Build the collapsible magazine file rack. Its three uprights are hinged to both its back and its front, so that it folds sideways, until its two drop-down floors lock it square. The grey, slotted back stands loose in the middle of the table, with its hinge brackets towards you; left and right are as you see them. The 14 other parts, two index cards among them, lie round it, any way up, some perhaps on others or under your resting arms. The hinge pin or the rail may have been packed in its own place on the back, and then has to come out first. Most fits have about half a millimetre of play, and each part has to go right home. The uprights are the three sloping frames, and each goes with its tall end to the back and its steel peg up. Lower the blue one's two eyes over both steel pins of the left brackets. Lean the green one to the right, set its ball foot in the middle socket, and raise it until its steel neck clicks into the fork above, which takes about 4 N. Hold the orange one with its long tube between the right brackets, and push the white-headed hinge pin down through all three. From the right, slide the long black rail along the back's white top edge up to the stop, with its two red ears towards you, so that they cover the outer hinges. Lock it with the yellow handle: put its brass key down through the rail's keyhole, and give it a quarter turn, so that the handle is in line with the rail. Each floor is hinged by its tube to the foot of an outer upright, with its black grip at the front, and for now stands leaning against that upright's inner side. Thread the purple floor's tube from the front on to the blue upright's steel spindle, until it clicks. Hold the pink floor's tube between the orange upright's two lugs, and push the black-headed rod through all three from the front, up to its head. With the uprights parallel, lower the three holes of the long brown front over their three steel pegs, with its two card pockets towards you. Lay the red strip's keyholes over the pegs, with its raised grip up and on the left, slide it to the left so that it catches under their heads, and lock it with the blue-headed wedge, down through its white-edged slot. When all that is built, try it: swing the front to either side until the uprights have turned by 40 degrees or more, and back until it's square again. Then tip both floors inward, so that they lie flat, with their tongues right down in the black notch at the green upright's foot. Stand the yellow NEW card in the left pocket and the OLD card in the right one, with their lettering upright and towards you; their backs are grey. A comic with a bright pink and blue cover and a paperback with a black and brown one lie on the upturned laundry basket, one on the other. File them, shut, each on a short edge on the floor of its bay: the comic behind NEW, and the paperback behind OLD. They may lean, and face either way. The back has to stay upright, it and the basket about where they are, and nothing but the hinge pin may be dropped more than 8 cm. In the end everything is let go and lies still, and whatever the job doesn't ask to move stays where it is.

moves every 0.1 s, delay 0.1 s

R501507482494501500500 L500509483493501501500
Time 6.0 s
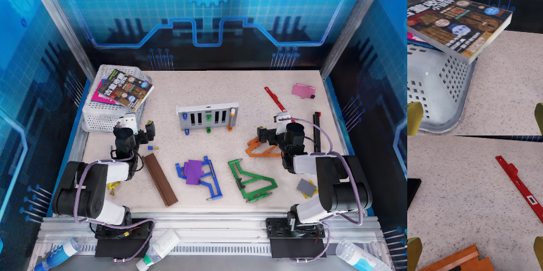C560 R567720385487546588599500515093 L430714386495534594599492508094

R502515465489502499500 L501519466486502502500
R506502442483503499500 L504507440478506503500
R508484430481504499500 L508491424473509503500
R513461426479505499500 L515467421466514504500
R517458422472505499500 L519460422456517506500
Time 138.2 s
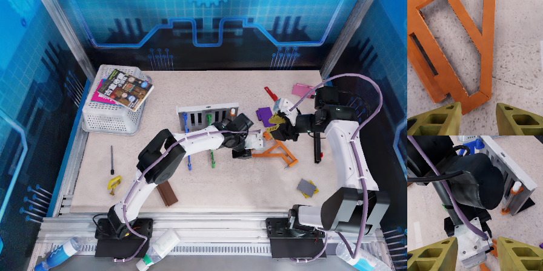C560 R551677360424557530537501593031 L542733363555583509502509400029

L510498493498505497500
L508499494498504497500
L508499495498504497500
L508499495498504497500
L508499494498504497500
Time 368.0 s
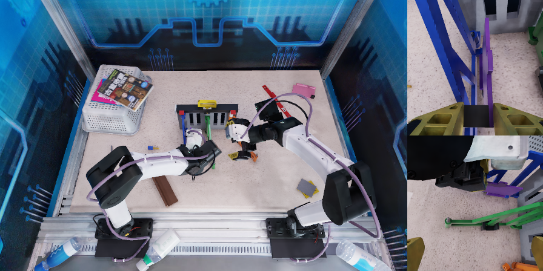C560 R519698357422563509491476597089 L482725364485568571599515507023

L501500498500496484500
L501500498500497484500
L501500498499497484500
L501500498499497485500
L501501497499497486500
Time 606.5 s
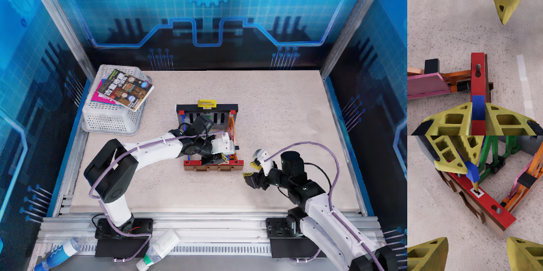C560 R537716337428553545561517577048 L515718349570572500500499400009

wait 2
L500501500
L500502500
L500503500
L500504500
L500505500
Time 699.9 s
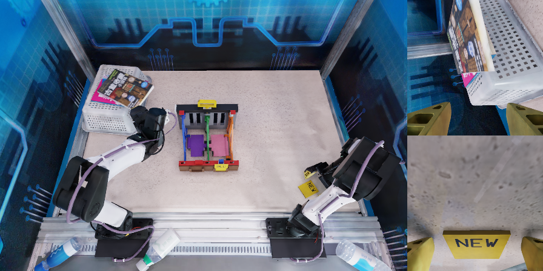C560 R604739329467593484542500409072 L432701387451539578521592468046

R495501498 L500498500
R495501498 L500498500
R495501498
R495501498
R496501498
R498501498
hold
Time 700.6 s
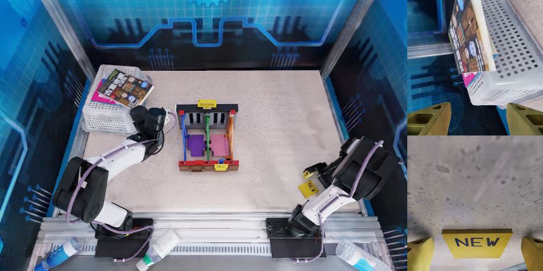C560 R603739329467593483542499409072 L432701387451539578521592468046

hold
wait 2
R499500500500500500470
R499500500500500500470
R500500500501500500484
R500500500501500500492
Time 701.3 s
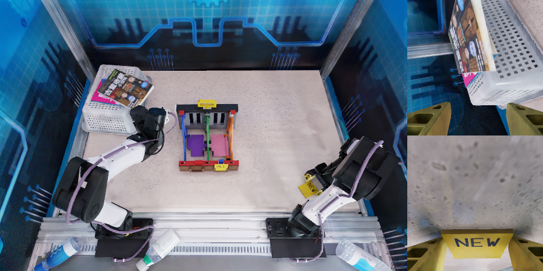C560 R602740328466593483542499409051 L432701387451539578521592468046

R500500500501500500492
R500500501501500500492
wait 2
R498485498499500501490
R496471496498500502490
R495459495497501502490
R496449497498502500490
R482451501503499493490
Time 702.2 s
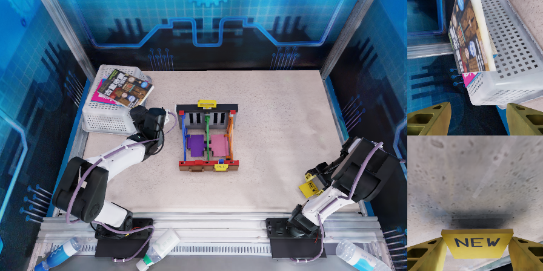C560 R602733328466592483541498409051 L432701387451539578521592468046

R466457502506495487490
R451466503509490484490
R447475501510489483490
R451483500510491484490
R457486502512493485490
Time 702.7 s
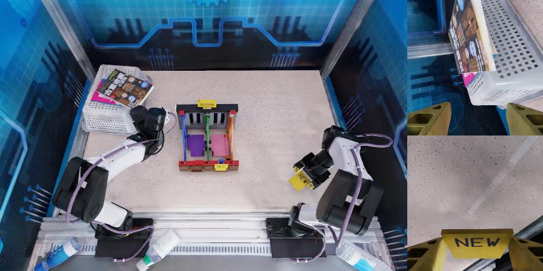C560 R583721331486599492559502419051 L432701387451539578521592468046

R462487506515494486490
R464487510517495486490
R464487514520495487490
R463487517521496489490
R461486518524496490490
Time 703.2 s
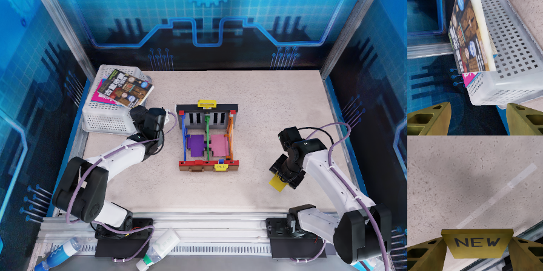C560 R562718330503600509576503436051 L432701387451539578521592468046

R458485520525495491490
R452481522529494492490
R446478525531493493490
R433473528537490494490
R422468530542488495490
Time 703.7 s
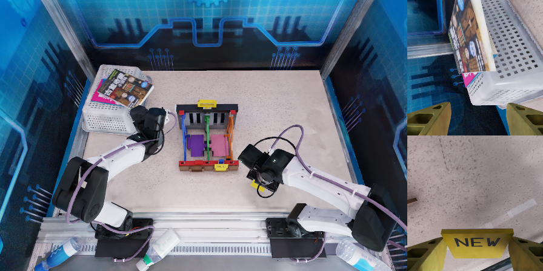C560 R540716330512593536591505458051 L432701387451539578521592468046

R410465528546483495490
R402463527549480494490
R400467526549480495490
R400472525548481495490
R417483528542486496490
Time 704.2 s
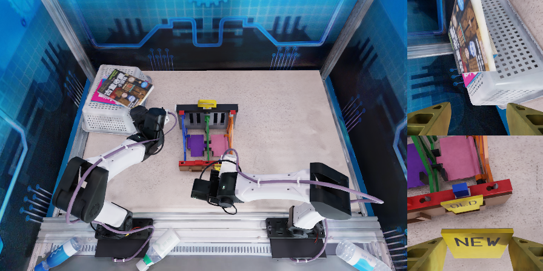C560 R508715332507567574599503488051 L432701387451539578521592468046

R431491531536489497490
R452492529528494500490
R462490525522496503490
R472483518516498505490
R481480513512500505490
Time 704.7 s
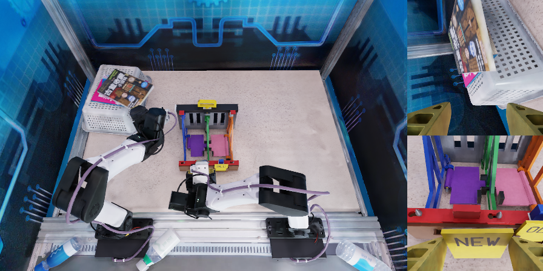C560 R492721338500546589600497502051 L432701387451539578521592468046

R488481511510501504490
R491483510508502504490
R492484509507502504490
R493486508507502503490
R494486508506502503490
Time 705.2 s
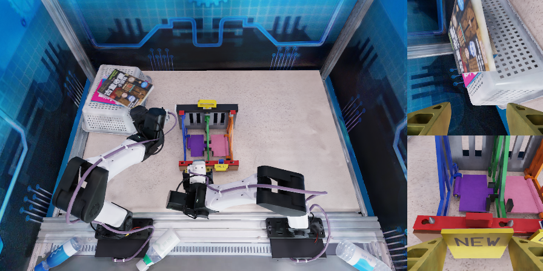C560 R490719338498543590600498503051 L432701387451539578521592468046

R494486508506502503490
R494486508506502503490
R494486508506502503490
R494486508506502503490
R494486508506502503490
R494486508506502503490
R494488507505502503490
R496491506504501502490
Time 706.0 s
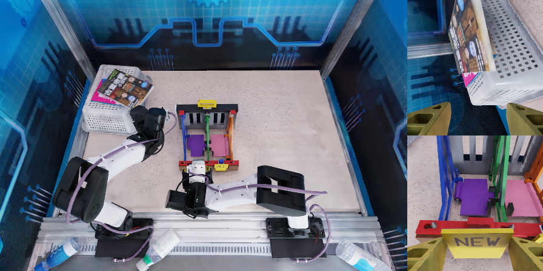C560 R489717340498540592600500502051 L432701387451539578521592468046

R498495503
R499498502
hold
hold
hold
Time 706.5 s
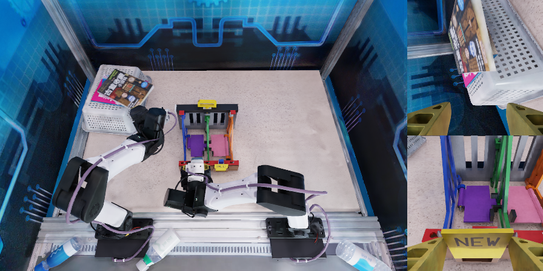C560 R489716340498538592600500502051 L432701387451539578521592468046

R500502502
R500503503500501501490
R500505504
R500506504
R500506503501501501490
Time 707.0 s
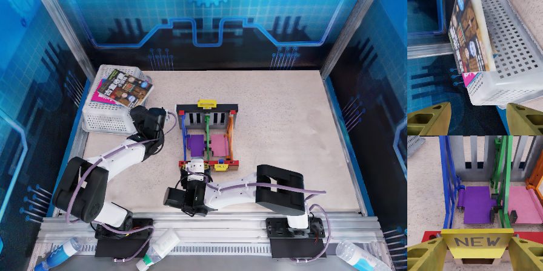C560 R488717342499538593600501501051 L432701387451539578521592468046

R500507503
R501506502
R502505501
R503504500
R503504500
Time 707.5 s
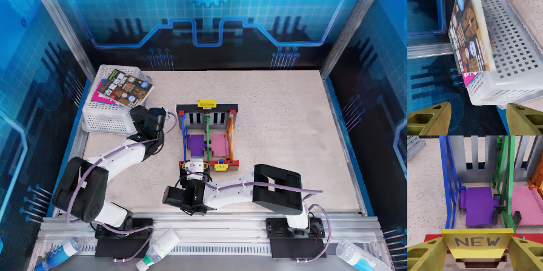C560 R488717342499537593600503500051 L432701387451539578521592468046

R504504500
R504504499
R504504499
R504504499
R504505499
R504505499
R504504499
R504504499
R504504499
R504505499
R504504499
R504504499
R504504499
R504504499
R504504499
R503503500
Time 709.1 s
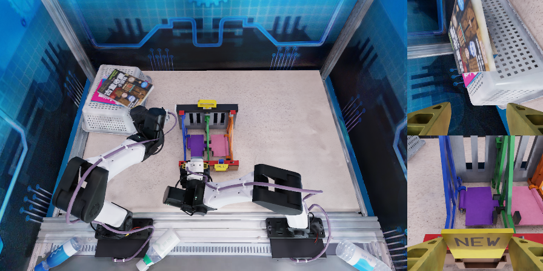C560 R488718342499537593600502500051 L432701387451539578522592468046

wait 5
R500501500
hold
hold
R500502500
hold
hold
hold
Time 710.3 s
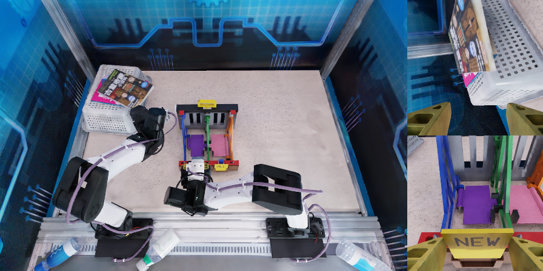C560 R489719342499537593600502500051 L432701387451539578522592468046

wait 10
R500500501
hold
hold
hold
hold
hold
R499501499
R499503499
R499504499
R499504499
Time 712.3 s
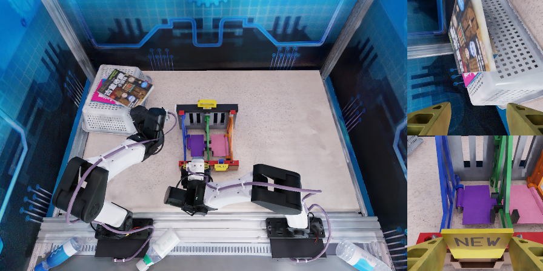C560 R489720343499537593600501500051 L432701387451539578522592468046

R499504499
R499504499
R499504499
R500504499
R500503499
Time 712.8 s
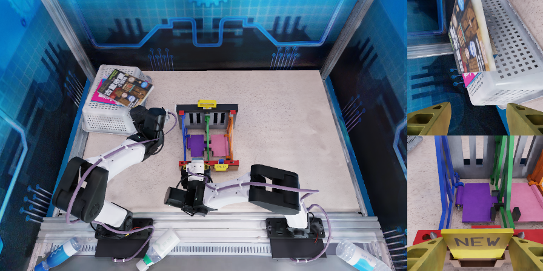C560 R489721342499537593600502500051 L432701387451539578522592468046

R500502499
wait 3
R500503499
R500506499
R500509499
R500510499
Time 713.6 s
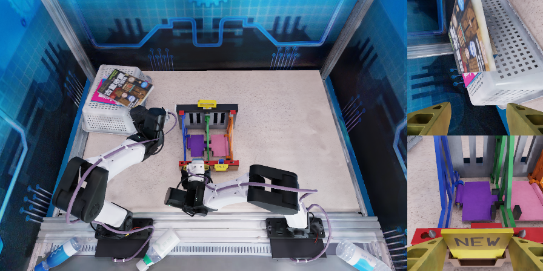C560 R489723342499537593600502500051 L432701387451539578522592468046

R500509499
R500509499
R500509499
R500509499
R500507499
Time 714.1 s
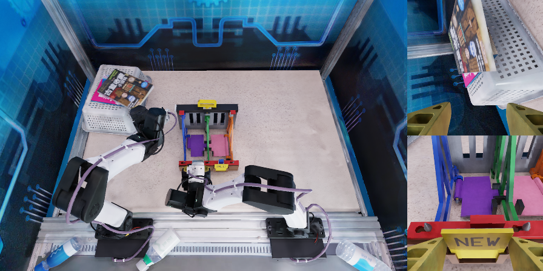C560 R489726343499537593600502500051 L432701387451539578522592468046

R500504499
R500502499
hold
hold
R500501499499500500520 L496500505506503503487
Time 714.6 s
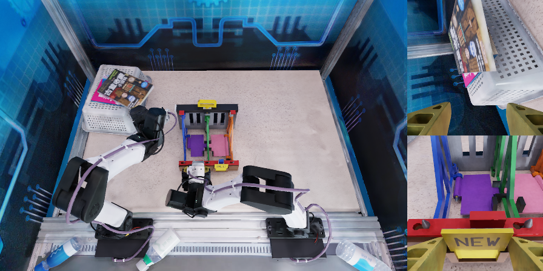C560 R489727343499537593600502500051 L432701387451539578522592468046

R500501499499500500520 L492500511512506505487
R500501499499500500514 L487506512515506508493
L487512510515505509500
L492514513515504510500
L494513513516503509500
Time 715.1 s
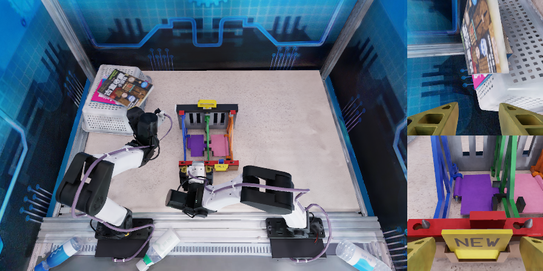C560 R489727343499537593600502500069 L426705391450521584513598483033

R501496490500501500500 L496513515516502508500
R503492481500502501500 L496514515515502508500
R504492473498501499500 L498514513513502507500
R501491467496498498500 L498513511512502507500
R507489468491491495500 L501503507510502504500
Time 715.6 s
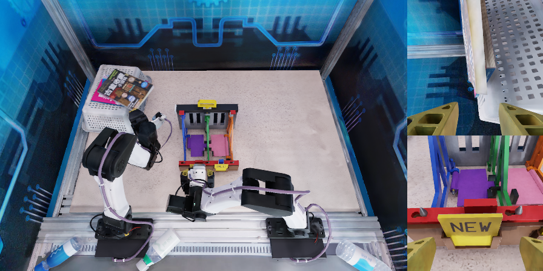C560 R490727336500539592600501500069 L424714396448508585504600493033

R513487472486485493500 L502496505508502502500
R526482479481480493500 L503492501506502501500
R531476482479476493500 L503497501503502501500
R532479485479473494500 L502503500
R531484487480471495500 L502505500
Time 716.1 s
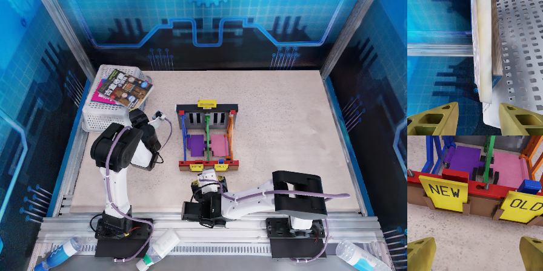C560 R505721328486559580597491524069 L424711398448501586503600501033

R533491489481469494500 L502506499
R533494489482466494500 L502507499499502502500
R531494488484464496500 L502507499499502502500
R530495487485461497500 L502507500498502502500
R530494486488461499500 L502509500498502502500
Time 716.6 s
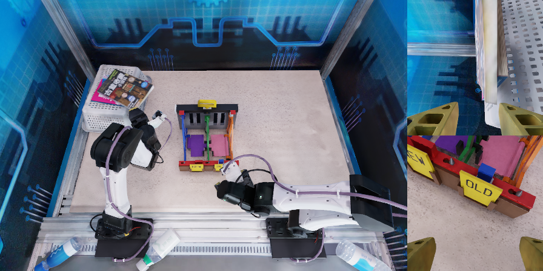C560 R523718329470573562586493550069 L424711398448499586503600503033

R529494485490461501500 L502510500497502501500
R526491487494465503500 L502510499497502501500
R522488490497468505500 L502510499497502501500
R520488493499473505500 L502510500497502501500
R519489495501477505500 L502510500497502501500
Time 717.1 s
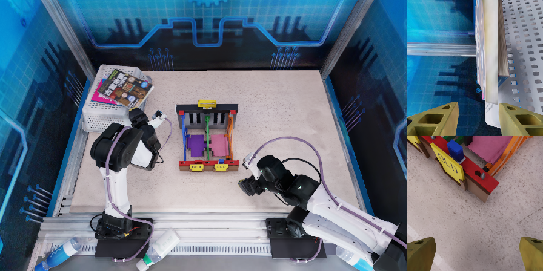C560 R540716332458577548574498568069 L424711398448499586503600503033

R515489495502480506500 L502510499497502501500
R511487496503482506500 L502510500497502501500
R499485495504483507500 L502510500497502501500
R490483495506485507500 L502510500497502501500
R484480497507487507500 L502510499497502501500
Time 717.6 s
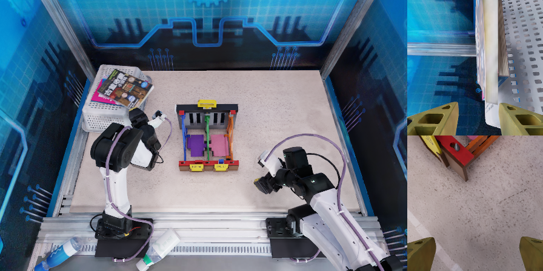C560 R550717332455580540568501574069 L424711398448499586503600503033

R485479500508490507500 L502510499497502501500
R486480501507492507500 L502510499497502501500
R487479502507493507500 L502510499497502501500
R487480502507493507500 L502510499497502501500
R487480502507493507500 L502509499498502501500
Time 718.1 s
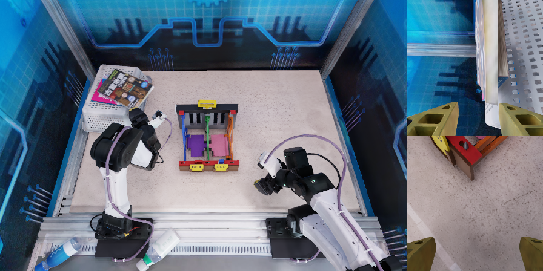C560 R550718332454579540566501575069 L424711398449500586503600502033

R487479502507493507500 L501508499
R487480502507493507500 L500504498
R488479502507494507500 L500501498
R488479503507494507500 L499500498
R488480503507494507500 L499500498
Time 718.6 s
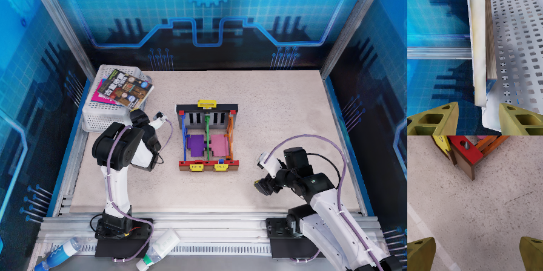C560 R550718332454579539566501575069 L424713398450501587502600501033

R487480503507494507500 L499500498
R487479503507494508500 L499500498
R488479503507494508500 L499500498
R488479503507494507500 L499501498
R487479503507494507500 L499501498
R488480503507494507500 L499502498
R488479503507494507500 L499502498
R488479503507494507500 L499502498
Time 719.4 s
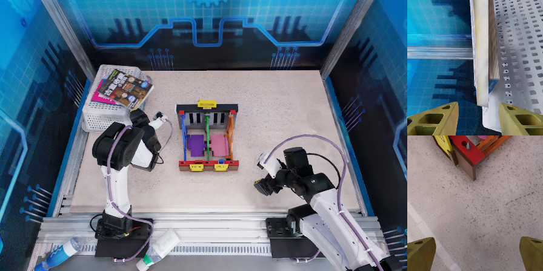C560 R550717332453579539565501576069 L424712398450500587502600501033

R488479503507494507500 L499502498
R488479503507494507500 L499502498
R488479503507494507500
R487479503507494507500
R487479503508494507500
R488479503507494507500 L498501503
R488479504507495507500 L496501506
R488480503507495507500 L495501509
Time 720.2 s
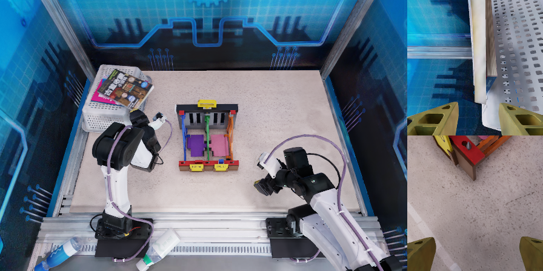C560 R550717332453579539565501576069 L423713398450501587502600500033

R488479503507494507500 L495499511
R489479504507495507500 L497498513
R488480503507495507500 L498497515
R488479503507494507500 L498498515
R488479503507494507500 L497499515
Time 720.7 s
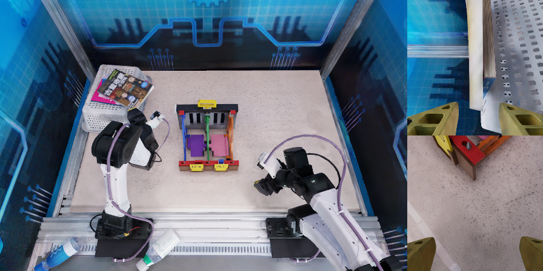C560 R550717332453579539565501576069 L421714400449500586502600501033

R488480503507495507500 L499500512
R488479503508494507500 L501501509
R488479503507494507500 L503501507
R489480503507495507500 L503501506
R488480503507494507500 L502500506
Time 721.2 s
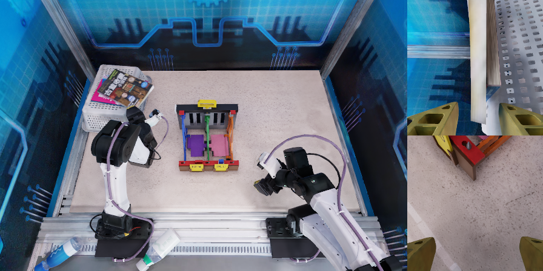C560 R550717332453579539565501576069 L420713402450500586502600502033

R488480503507494507500 L502500506
R488480503507494507500 L502500506
R488480503507494507500 L502500506
R487480503507494507500 L502500506
R487480503507494507500 L502500505
R488479503507494507500 L501501503
R488479504507495507500
R488479503507495507500
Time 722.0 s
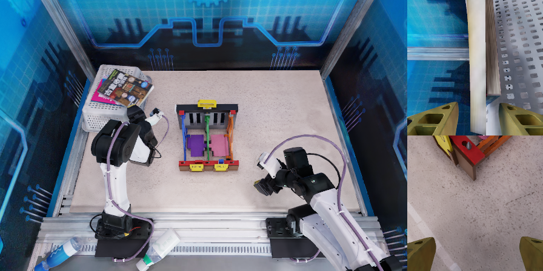C560 R550717332453579539565501576069 L420714403450501587502600501033

R488479503507494507500
R489479504507495507500
R488480503507495507500
R488479503507494507500
R488479503507494507500
R488480503507495507500
R488479503507494507500
R488479503507495507500
R488480503507495507500
R488479503507494507500
R489480504507495507500
R488480503507495507500
R488479503507494507500 L500499500500500500468
R488480503507495507500 L500498500500500500468
R488480503507495507500 L500500500499500500487
